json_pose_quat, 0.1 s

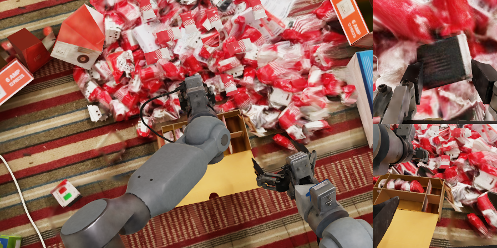R 302 -207 228, 81 12 -58, 13 -99 -1, 101. L 560 -103 50, 66 -11 -74, -8 -99 8, 47. Camera 139 50 1328, 24 -8 -97, -30 -95 0
{"right": {"position": [0.302, -0.207, 0.228], "rotation": [0.037, -0.887, -0.055, -0.457], "gripper": 0.101}, "left": {"position": [0.560, -0.103, 0.050], "rotation": [0.053, 0.932, -0.022, 0.358], "gripper": 0.047}}

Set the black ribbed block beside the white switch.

{"left": {"position": [0.560, -0.102, 0.049], "rotation": [0.052, 0.932, -0.022, 0.358], "gripper": 0.002}}
